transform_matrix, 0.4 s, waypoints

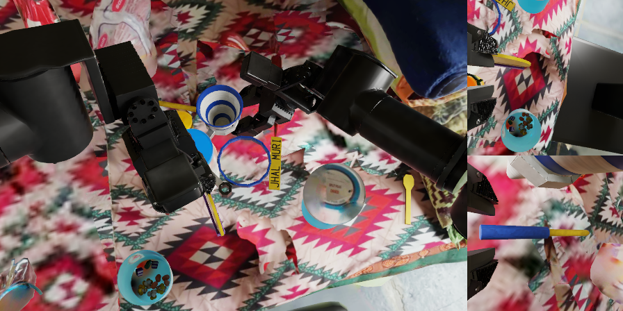R 560 -93 10, 25 58 -77, 92 -40 0, 43. L 338 37 233, -30 -11 -95, -24 97 -4, 24. Camera 158 6 865, 34 -8 -94, -23 -97 0
right matrix: 0.313 0.915 0.254 0.560 0.706 -0.403 0.582 -0.093 0.635 -0.003 -0.772 0.010; gripper: 0.043
left matrix: -0.922 -0.244 -0.299 0.338 -0.220 0.969 -0.114 0.037 0.318 -0.039 -0.947 0.233; gripper: 0.024

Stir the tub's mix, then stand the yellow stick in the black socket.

right matrix: 0.310 0.916 0.255 0.562 0.705 -0.401 0.584 -0.092 0.638 -0.001 -0.770 0.011; gripper: 0.042
left matrix: -0.889 -0.319 -0.329 0.325 -0.278 0.946 -0.168 0.057 0.364 -0.058 -0.929 0.218
